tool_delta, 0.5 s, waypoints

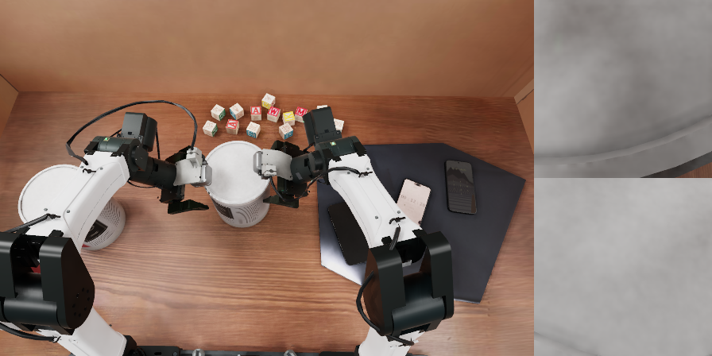R -2 708 314, -69 72 10, 0 -13 99, 95. L -150 714 300, 68 73 5, 1 6 -100, 96. Camera 856, -1 91 41, 100 1 0

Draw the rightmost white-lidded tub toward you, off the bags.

R546393499516507498499 L520591478490506506499
